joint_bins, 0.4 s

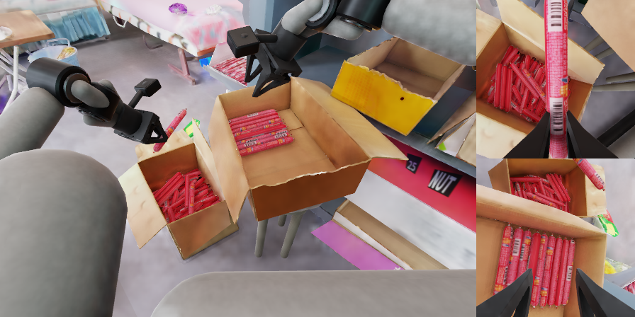R joints -64 42 -48 -113 5 25 -68, 521 23 611, 14 49 -86, 85 39 36, 39. L joints -11 58 8 -126 57 77 -22, 512 248 475, 39 -42 -82, -50 -84 20, 13. Torso joints 127. Base. Camera 64 58 864, 69 0 -72, -1 -100 0

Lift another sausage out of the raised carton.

126 152 129 119 150 147 114 113 162 88 144 122 146 141 196 0 128 128 128 128
